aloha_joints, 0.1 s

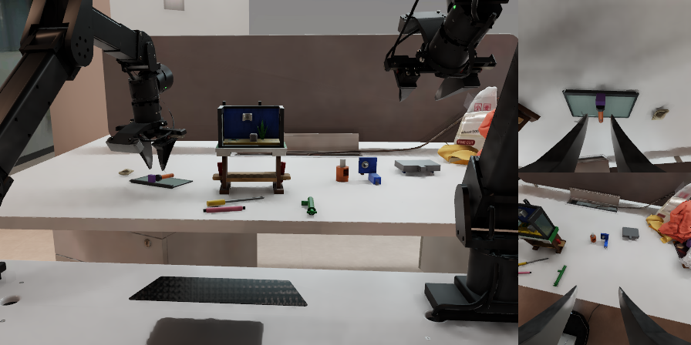R joints -5 57 52 -33 -12 -10, 316 -290 212, 75 15 -64, 19 -98 0, 59. L joints -7 138 127 -68 1 -167, 506 221 46, 15 -6 -99, 37 93 1, 32. Camera -474 -85 264, 97 8 -23, 8 -100 0
[-0.120, 2.417, 2.219, -1.181, 0.010, -2.911, 0.37, -0.079, 0.999, 0.901, -0.583, -0.215, -0.176, 0.68]

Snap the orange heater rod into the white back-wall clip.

[-0.118, 2.420, 2.214, -1.174, 0.013, -2.907, 0.38, -0.079, 0.999, 0.901, -0.583, -0.215, -0.176, 0.69]
